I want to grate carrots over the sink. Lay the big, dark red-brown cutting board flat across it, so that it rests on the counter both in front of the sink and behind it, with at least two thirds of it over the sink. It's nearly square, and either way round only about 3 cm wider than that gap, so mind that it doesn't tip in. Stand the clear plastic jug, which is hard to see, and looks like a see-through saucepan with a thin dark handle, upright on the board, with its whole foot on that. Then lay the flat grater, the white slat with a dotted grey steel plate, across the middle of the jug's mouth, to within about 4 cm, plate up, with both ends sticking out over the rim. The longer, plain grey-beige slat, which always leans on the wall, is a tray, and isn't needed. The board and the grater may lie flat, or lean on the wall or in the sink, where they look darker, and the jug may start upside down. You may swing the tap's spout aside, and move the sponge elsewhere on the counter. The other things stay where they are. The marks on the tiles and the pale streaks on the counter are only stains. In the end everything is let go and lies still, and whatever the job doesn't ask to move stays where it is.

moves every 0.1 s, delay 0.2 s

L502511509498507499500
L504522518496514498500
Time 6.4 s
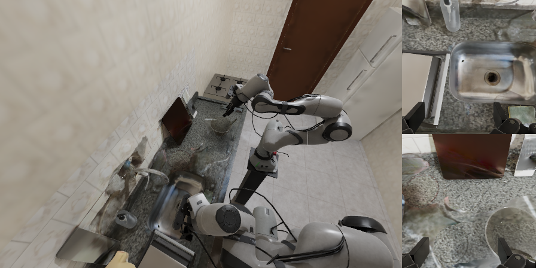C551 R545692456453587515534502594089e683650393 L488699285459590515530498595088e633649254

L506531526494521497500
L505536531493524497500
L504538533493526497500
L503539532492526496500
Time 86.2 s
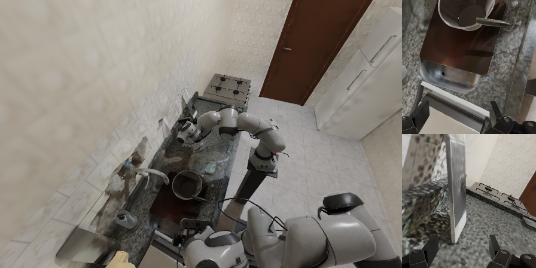C551 R482771524522521595592462487069e547676420 L491713272480592534597523496080e623637269

R499511503
R499510502
R499510502
R500509502
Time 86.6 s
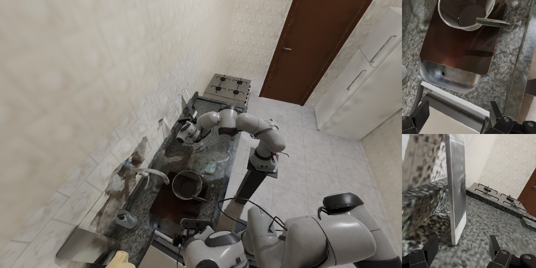C551 R482772525524520595592463485069e547678421 L491713272480592534597523496080e623637269

R500507501
R499505500
R499502499
hold
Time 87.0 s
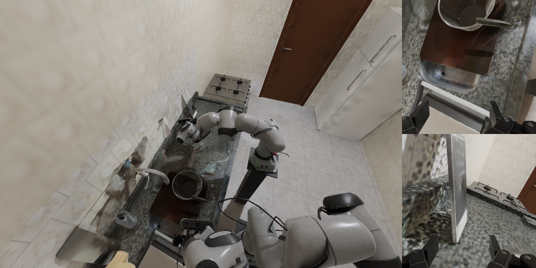C551 R482774526524520595592463485069e546680422 L491713272480592534597523496080e623637269

hold
hold
hold
hold
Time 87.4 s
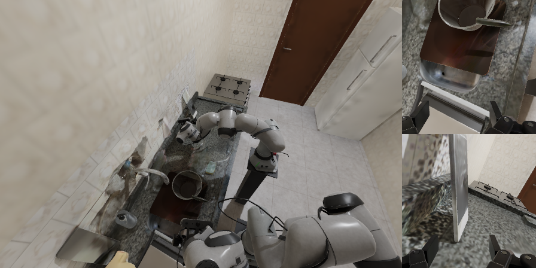C551 R481774526524521595591462485069e546680422 L491713272480592534597523496080e623637269

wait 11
R502503512500501500500
R503508524500503500500
R502508523
R499511528500502500491
R496513527500501500491
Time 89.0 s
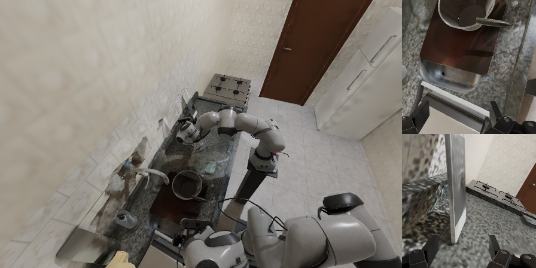C551 R483774528526521594591462483069e546681424 L491713272480592534597523496080e623637269

R493514523500500500494
R492515521
R492514519
R491513517
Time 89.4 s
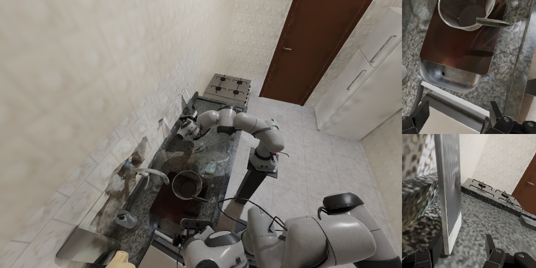C551 R485775535530521593590461480060e546683428 L491713272480592534597523496080e623637269

R491511514
R490510513500498501495
R491509513500498501495
R491509513
